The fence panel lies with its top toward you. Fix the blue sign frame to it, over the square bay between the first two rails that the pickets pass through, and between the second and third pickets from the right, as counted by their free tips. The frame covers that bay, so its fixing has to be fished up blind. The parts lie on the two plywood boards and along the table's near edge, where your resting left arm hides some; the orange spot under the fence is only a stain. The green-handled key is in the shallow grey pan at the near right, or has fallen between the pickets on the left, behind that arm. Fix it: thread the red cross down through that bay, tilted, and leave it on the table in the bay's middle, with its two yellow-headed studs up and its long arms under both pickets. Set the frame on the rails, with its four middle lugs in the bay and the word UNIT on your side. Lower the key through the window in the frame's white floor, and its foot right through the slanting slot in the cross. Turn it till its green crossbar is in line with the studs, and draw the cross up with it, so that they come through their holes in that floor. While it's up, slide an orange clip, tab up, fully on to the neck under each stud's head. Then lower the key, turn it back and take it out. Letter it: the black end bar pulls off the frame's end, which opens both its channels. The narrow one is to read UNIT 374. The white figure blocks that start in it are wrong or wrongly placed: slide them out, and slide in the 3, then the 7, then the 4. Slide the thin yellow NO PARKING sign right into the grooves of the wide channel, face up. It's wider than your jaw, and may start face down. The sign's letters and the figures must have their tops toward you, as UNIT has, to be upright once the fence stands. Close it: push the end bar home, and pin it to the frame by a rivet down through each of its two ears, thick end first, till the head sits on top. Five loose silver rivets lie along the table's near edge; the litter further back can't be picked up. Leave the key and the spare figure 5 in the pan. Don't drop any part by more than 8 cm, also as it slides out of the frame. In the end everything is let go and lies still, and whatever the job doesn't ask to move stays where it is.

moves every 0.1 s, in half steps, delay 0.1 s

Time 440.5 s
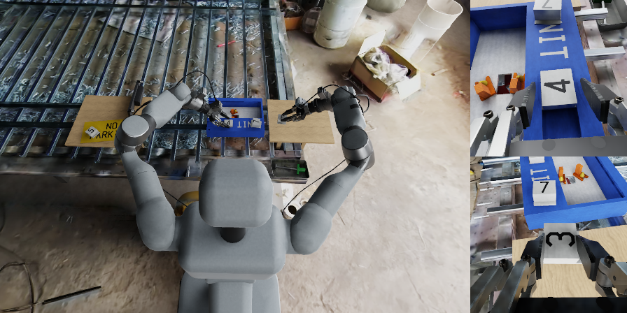C559 R567753464425565513517500598038e612684369 L501765463571570500501499400047e415686383

L500500500500500500460
L500500500500500500463
L500500500500500500463
L500500500500500500463
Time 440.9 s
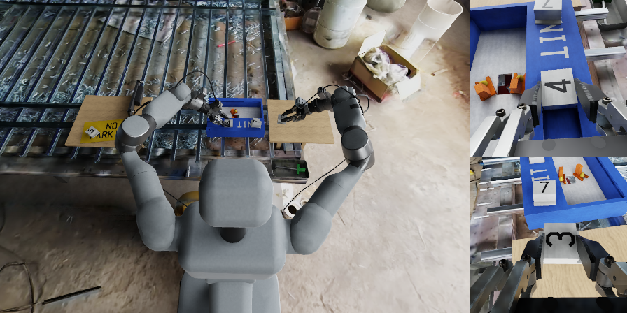C559 R567753464425565513517500598038e612684369 L501765463571570500501499400038e415686383

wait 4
L484500501
L470500501
L443500501
L429502502
L421502501
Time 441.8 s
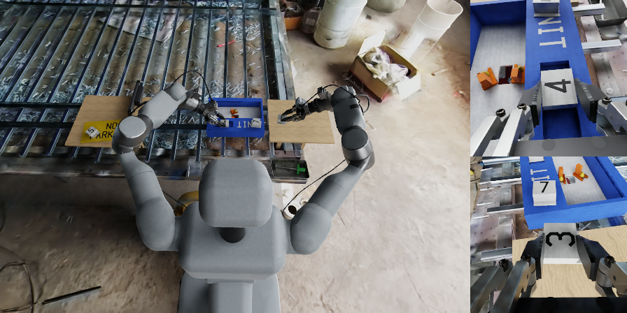C559 R567753464425565513517500598038e612684369 L492765462572570500500500400038e412686381

L423502503
L425502502
L423502503
L421502503
